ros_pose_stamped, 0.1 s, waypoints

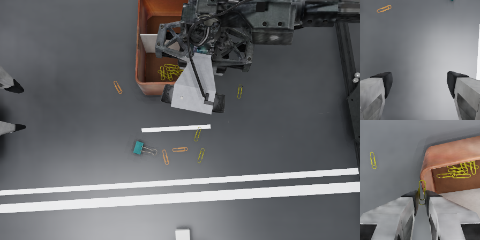R 89 -53 137, 0 -2 -100, 23 97 -2, 6. L 18 257 184, 3 -51 -86, -100 -8 1, 56. Camera -130 6 714, 21 -2 -98, -6 -100 1
right_pose: {position: {x: 0.0891, y: -0.0530, z: 0.1366}, orientation: {x: 0.118, y: 0.993, z: -0.010, w: 0.002}}
right_gripper: {position: 0.0055}
left_pose: {position: {x: 0.0185, y: 0.2567, z: 0.1835}, orientation: {x: 0.710, y: -0.654, z: 0.189, w: 0.182}}
left_gripper: {position: 0.0563}

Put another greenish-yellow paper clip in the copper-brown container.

right_pose: {position: {x: 0.1259, y: -0.0088, z: 0.0907}, orientation: {x: 0.078, y: 0.997, z: -0.005, w: 0.003}}
right_gripper: {position: 0.0000}
left_pose: {position: {x: 0.0185, y: 0.2574, z: 0.1842}, orientation: {x: 0.711, y: -0.651, z: 0.193, w: 0.183}}
left_gripper: {position: 0.0574}
